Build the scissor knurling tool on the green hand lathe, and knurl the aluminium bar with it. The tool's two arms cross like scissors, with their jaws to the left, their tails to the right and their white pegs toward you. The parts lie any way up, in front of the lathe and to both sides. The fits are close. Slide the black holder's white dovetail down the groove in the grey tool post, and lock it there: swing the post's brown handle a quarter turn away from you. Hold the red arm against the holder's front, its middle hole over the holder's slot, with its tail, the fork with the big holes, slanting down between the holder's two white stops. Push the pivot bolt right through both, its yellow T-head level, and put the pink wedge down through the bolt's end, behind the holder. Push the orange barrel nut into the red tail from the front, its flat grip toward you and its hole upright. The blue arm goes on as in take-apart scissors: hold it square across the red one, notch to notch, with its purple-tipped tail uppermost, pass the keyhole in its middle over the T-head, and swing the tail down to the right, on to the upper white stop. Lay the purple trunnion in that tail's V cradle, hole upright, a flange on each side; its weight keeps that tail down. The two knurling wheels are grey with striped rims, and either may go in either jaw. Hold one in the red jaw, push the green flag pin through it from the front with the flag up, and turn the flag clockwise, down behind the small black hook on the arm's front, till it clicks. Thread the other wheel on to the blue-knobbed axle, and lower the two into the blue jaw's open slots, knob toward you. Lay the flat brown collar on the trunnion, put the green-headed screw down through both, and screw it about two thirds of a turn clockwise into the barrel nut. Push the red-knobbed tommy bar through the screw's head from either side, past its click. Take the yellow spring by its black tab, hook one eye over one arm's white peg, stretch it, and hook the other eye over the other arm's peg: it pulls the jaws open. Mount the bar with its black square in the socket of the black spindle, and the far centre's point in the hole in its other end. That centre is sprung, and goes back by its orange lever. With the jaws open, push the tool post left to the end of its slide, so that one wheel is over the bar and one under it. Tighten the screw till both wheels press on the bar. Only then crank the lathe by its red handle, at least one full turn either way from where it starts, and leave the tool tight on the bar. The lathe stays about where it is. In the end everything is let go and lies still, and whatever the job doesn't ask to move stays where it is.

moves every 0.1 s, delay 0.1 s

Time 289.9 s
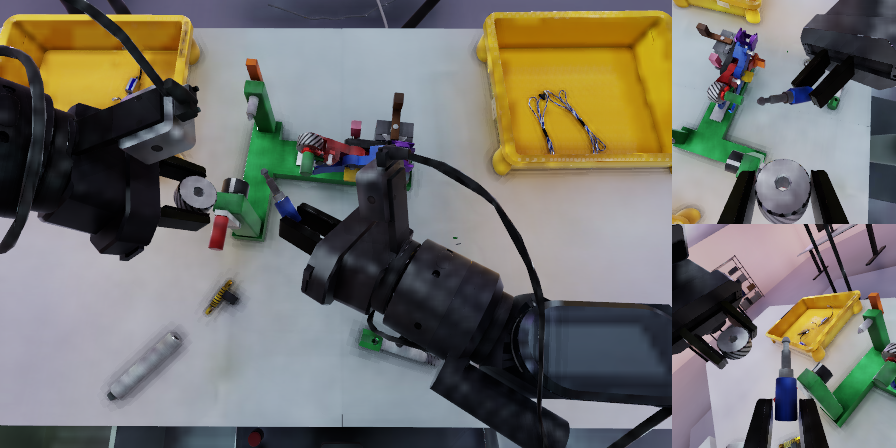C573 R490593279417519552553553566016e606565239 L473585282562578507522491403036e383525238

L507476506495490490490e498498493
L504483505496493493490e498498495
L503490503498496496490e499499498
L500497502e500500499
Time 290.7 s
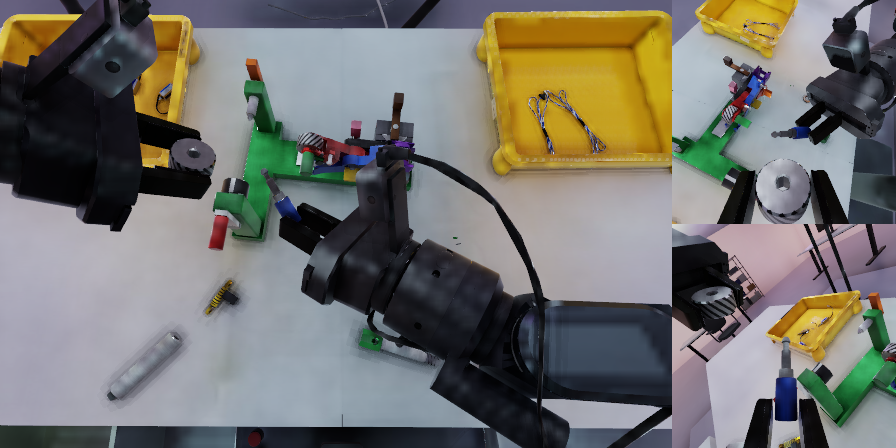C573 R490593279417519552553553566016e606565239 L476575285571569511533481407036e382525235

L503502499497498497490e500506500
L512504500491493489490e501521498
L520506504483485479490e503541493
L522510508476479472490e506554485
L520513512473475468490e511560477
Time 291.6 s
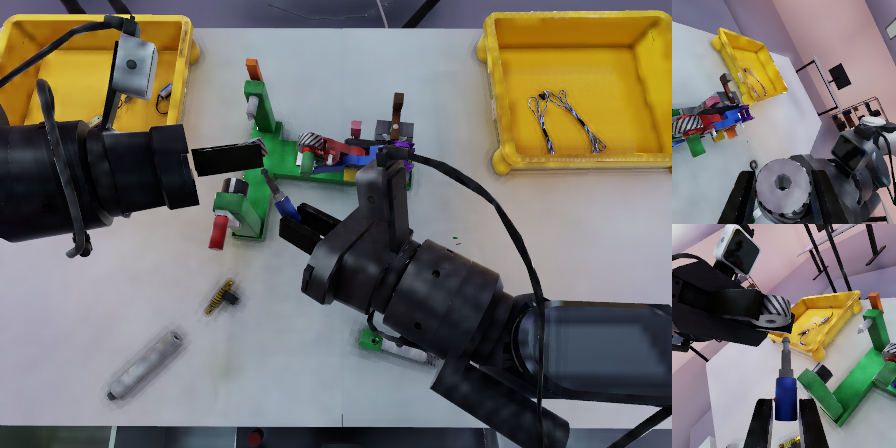C573 R490593279417519552553553566016e606565239 L486582292592525530536417457036e388556222

L500506503494495495490e506510492
hold
hold
hold
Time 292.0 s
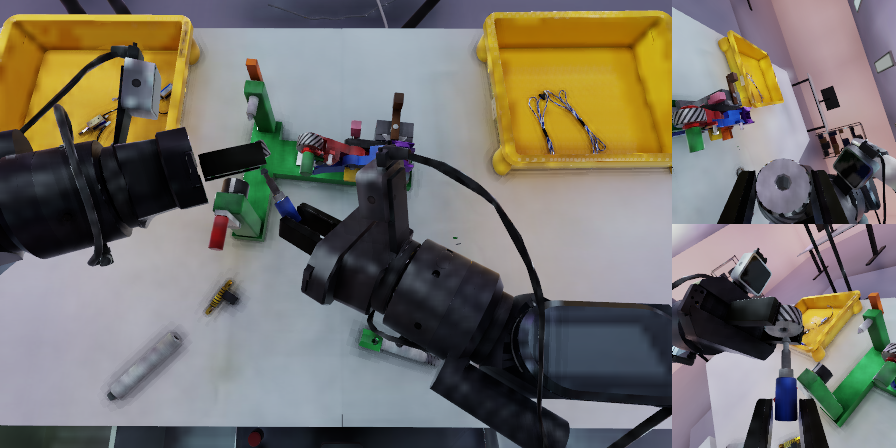C573 R490593279417519552553553566016e606565239 L486585293591521535532411468036e391561218

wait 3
L501501500500500500508
L501501499
L502501498
L503501498
L503501497
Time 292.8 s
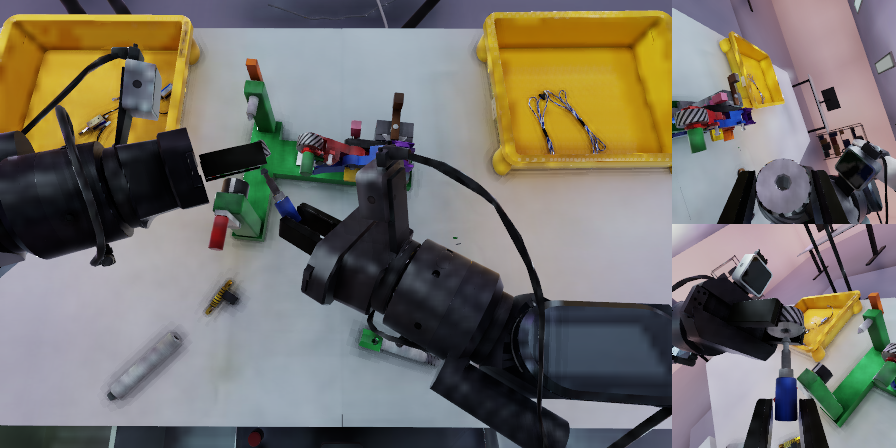C573 R490593279417519552553553566016e606565239 L486586293591521536533411468036e391561218

L503500497
L504499497
L504499496
L504499496
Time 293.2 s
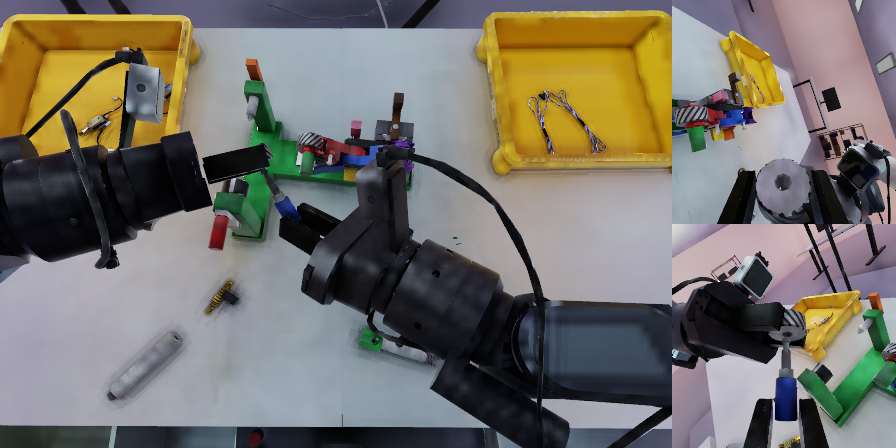C573 R490593279417519552553553566016e606565239 L487586293591521536533411468036e392562218

L503500496
L503500496
L503500496
L504499496
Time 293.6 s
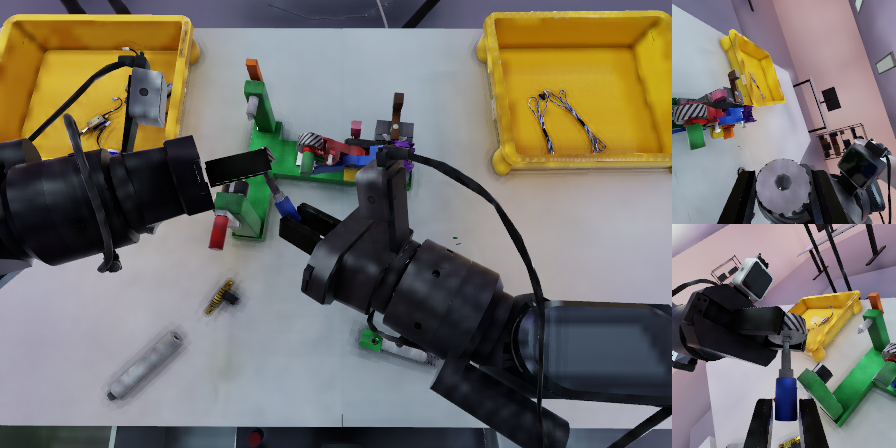C573 R490593279417519552553553566016e606565239 L487587292591521536533411468036e392562217

L504499495
L504500495
L504500494
L504500493
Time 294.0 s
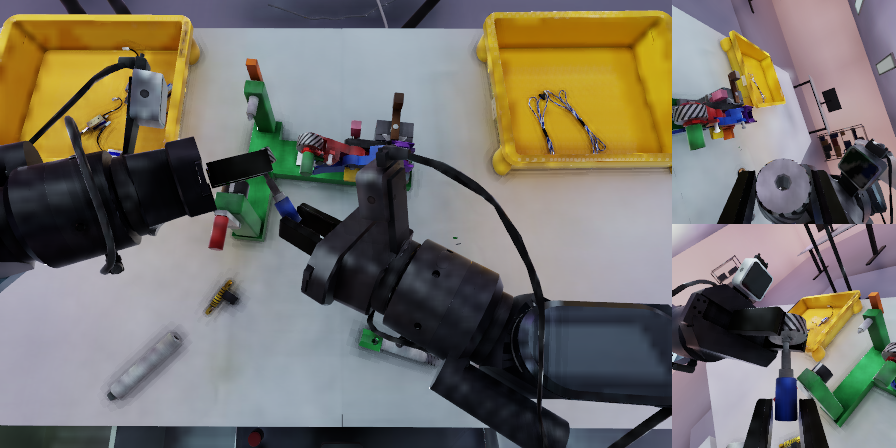C573 R490593279417519552553554566016e606565239 L487587292591521537533411468036e392562217

L505501493
L505501492
L506501492
L506501491
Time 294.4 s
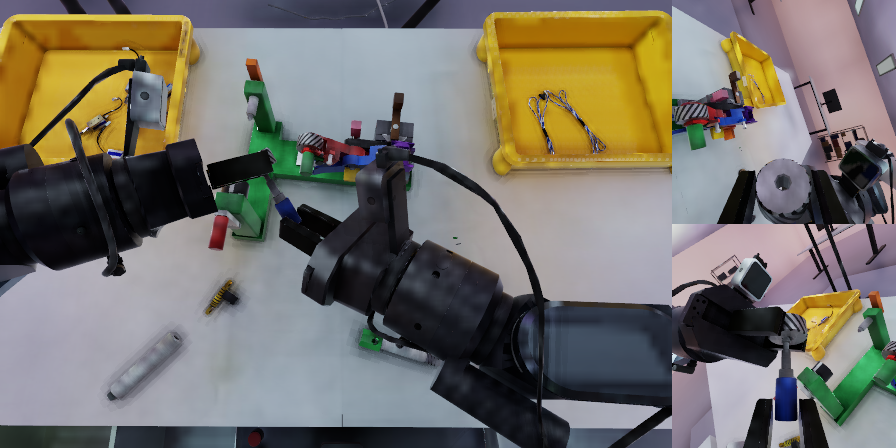C573 R490593279416519551553554566016e606565239 L487587292590521537534412468036e392562217

L500500500500500500500
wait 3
L501501498
L501499498499502500500
L502497498497503500500
L502497498
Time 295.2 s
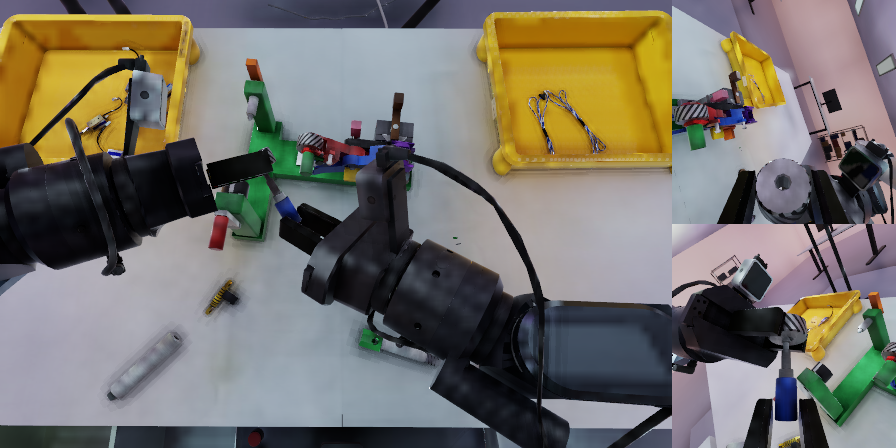C573 R490593279416519552553553566016e606565239 L487587292591521536533411469036e392562217

L501499499
hold
hold
L501500499499503501500
L501500498498506502500
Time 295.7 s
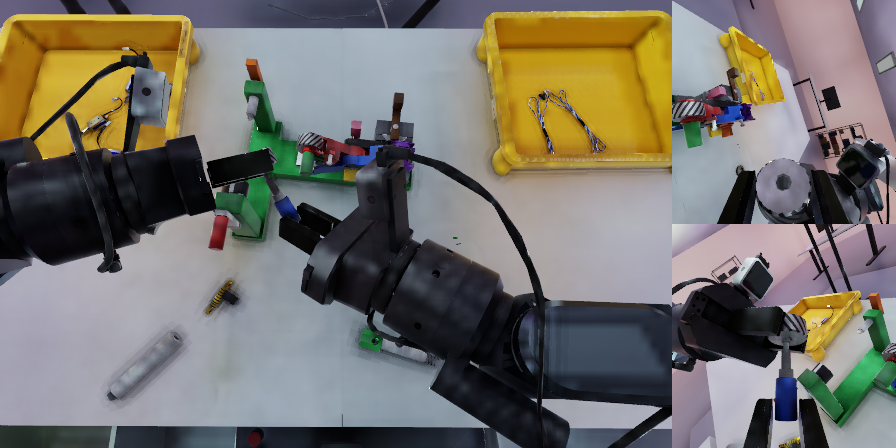C573 R490593279417519552553553566016e606565239 L488586291592522533532411469036e391561218

L499500500498500499500
L499500501497494495500
L501500500501493497500
L501500500507494501500
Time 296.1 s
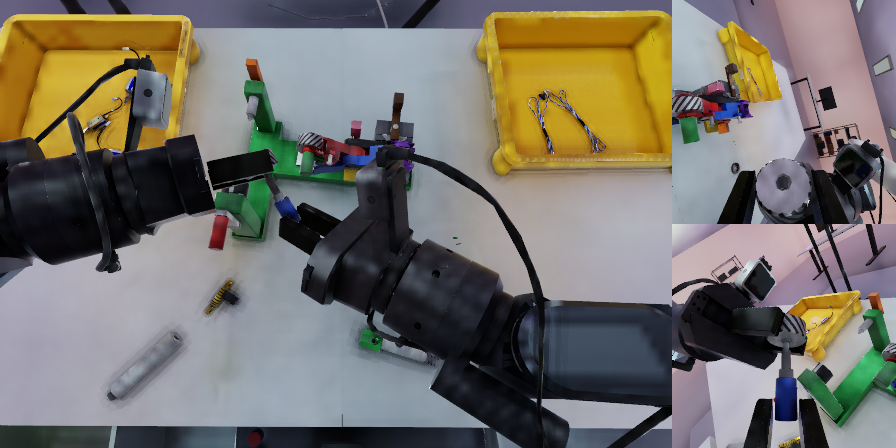C573 R490593279417519552553553566016e606565239 L488586291591521535531409472036e391561218

L501500498506500504500
L501501497503505505500
L501500497499507503500
L500501498494506500500
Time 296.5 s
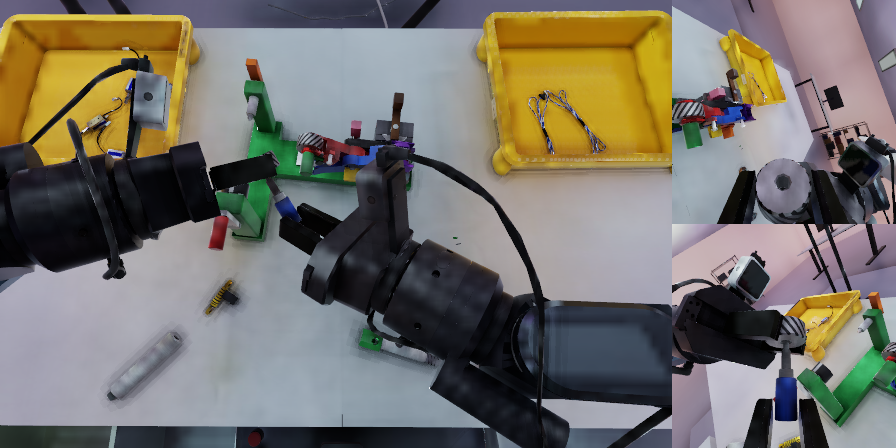C573 R490593279416519552553554566016e606565239 L488587291591522535534412466036e391561217

L500500501494500497500
L500500502496495495500
L500501501502493497500
L500500500507493500500
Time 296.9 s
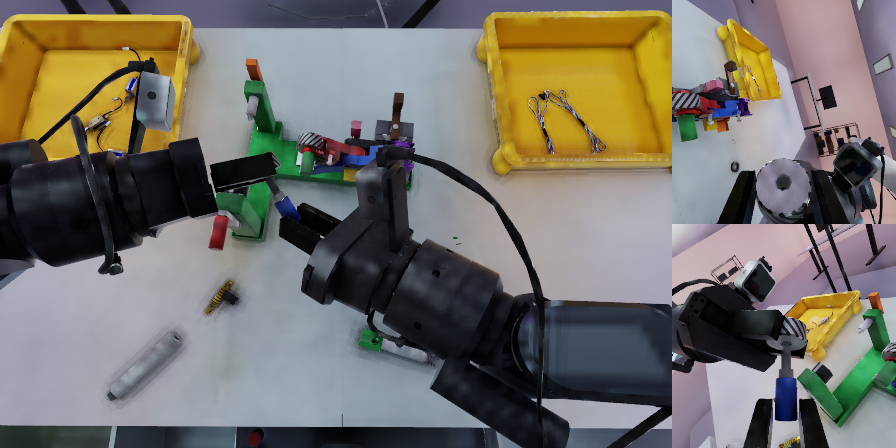C573 R490593279417519552553553566016e606565239 L488587291591520536531410471036e391561218

L500500498505499503500
L501501498503505506500
L501500498499507504500
L501500498495506500500
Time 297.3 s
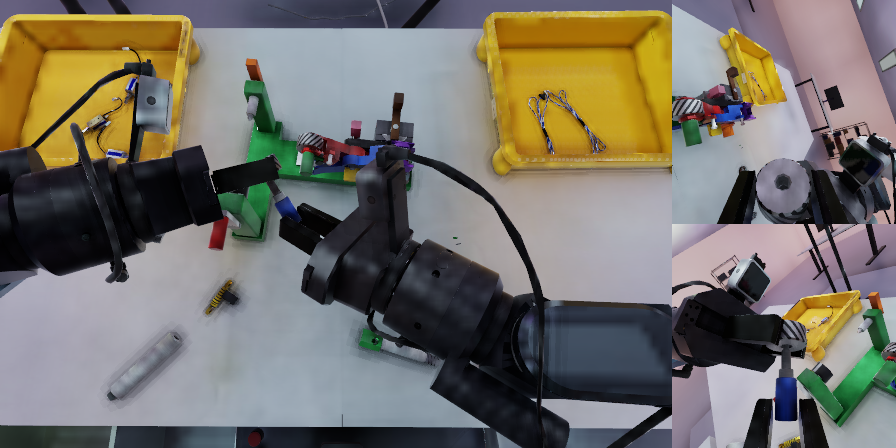C573 R490593279416519552553554566016e606565239 L489587290591523533534412467036e391561218

L500501500496503499500
L500501500
hold
L501501499500499500500
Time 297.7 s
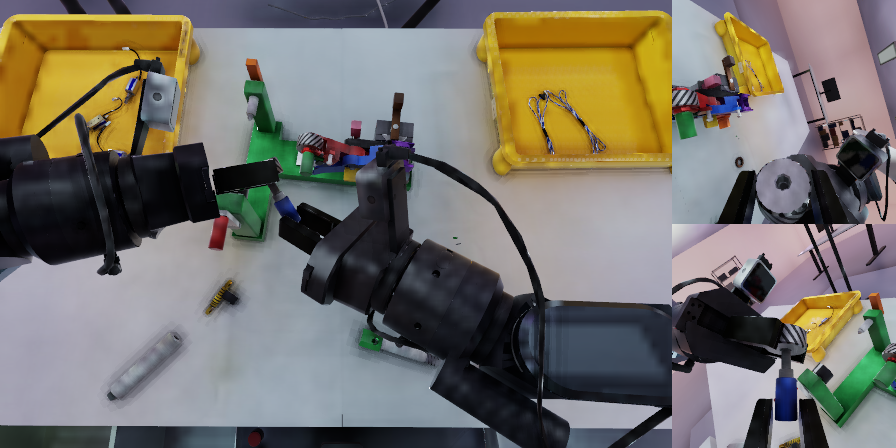C573 R490593279416519552553554566016e606565239 L489587289593524530533411469036e391560220

L501501499
L502501498501499500500
L502501497
L502501497
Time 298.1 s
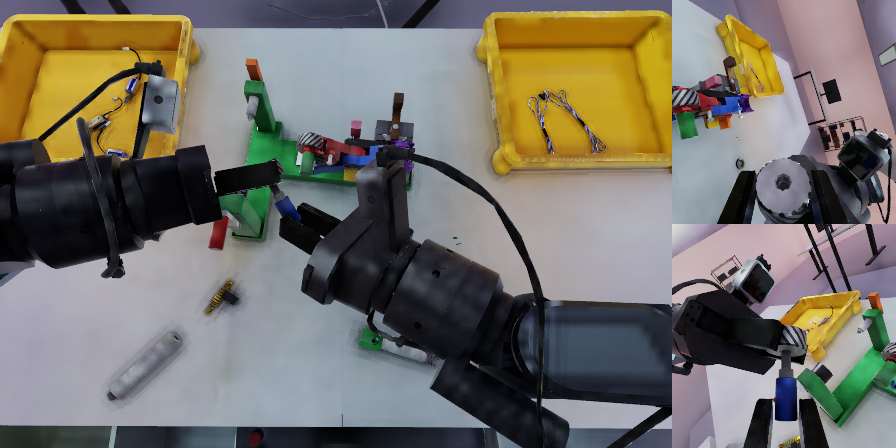C573 R490593279417519552553553566016e606565239 L489588289592523531533411469036e391560219

L502501497500499499500
L502501496
L503501496
L503501496
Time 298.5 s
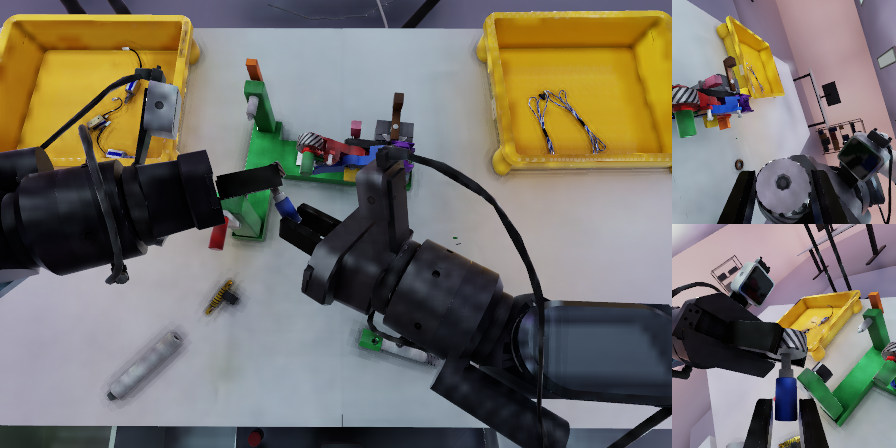C573 R490593279417519552553553566016e606565239 L490588288592523532533411469036e391561218

L503501496
L502501496
L502500496500499499500
L503500496
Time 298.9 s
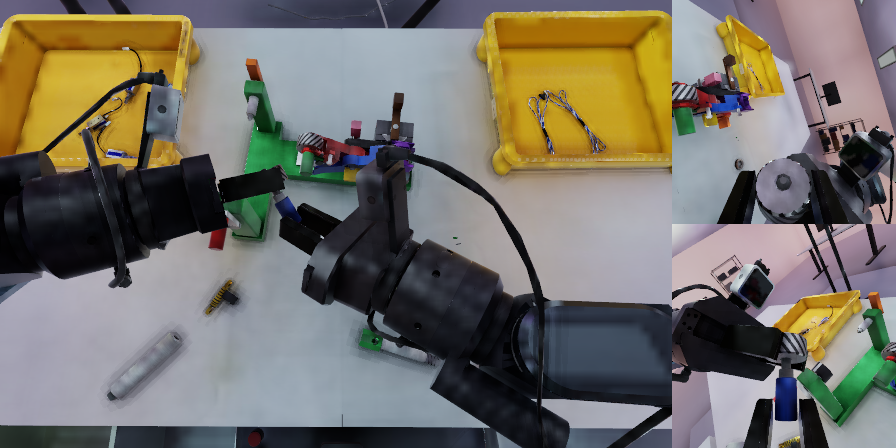C573 R490593279417519552553554566016e606565239 L490588288592523533533411469036e391561218

L503501497
L502500498
L501500498
L502500497501499500500
